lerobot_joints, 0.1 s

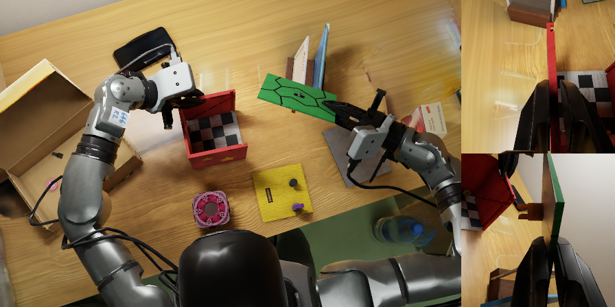R joints -13 -94 29 3 45 -52 24, 291 -187 210, 60 78 -17, 63 -33 70, 4. L joints -92 44 -77 40 -54 9 -65, 367 29 135, 5 -77 -64, -100 -6 -1, 7. Camera 97 10 942, 19 -3 -98, -15 -99 0
{"right_j1.pos": -13.2, "right_j2.pos": -93.9, "right_j3.pos": 29.2, "right_j4.pos": 3.0, "right_j5.pos": 44.9, "right_j6.pos": -51.6, "right_j7.pos": 24.5, "right_grip.pos": 5, "left_j1.pos": -92.1, "left_j2.pos": 44.5, "left_j3.pos": -77.5, "left_j4.pos": 39.8, "left_j5.pos": -54.4, "left_j6.pos": 8.8, "left_j7.pos": -65.5, "left_grip.pos": 9}

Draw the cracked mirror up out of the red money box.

{"right_j1.pos": -6.4, "right_j2.pos": -95.6, "right_j3.pos": 22.9, "right_j4.pos": 0.3, "right_j5.pos": 52.3, "right_j6.pos": -50.2, "right_j7.pos": 27.9, "right_grip.pos": 0, "left_j1.pos": -91.8, "left_j2.pos": 44.6, "left_j3.pos": -77.9, "left_j4.pos": 39.3, "left_j5.pos": -54.1, "left_j6.pos": 9.4, "left_j7.pos": -65.1, "left_grip.pos": 0}
